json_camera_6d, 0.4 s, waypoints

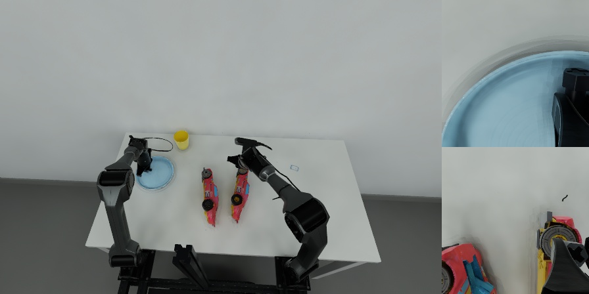R 99 71 998, 3 17 99, 98 18 -5, 20. L -366 106 1153, -11 52 85, 18 -83 53, 13. Camera 1023, -1 -57 -82
{"right": {"position": [0.099, 0.071, 0.998], "rotation": [0.185, -0.970, 0.159, 0.982, 0.178, -0.055], "gripper": 0.020}, "left": {"position": [-0.366, 0.106, 1.153], "rotation": [-0.977, -0.212, 0.002, 0.180, -0.827, 0.533], "gripper": 0.013}}

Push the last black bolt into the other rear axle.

{"right": {"position": [0.098, 0.077, 1.008], "rotation": [0.185, -0.970, 0.160, 0.982, 0.178, -0.058], "gripper": 0.008}, "left": {"position": [-0.366, 0.106, 1.153], "rotation": [-0.978, -0.210, 0.001, 0.178, -0.827, 0.534], "gripper": 0.003}}
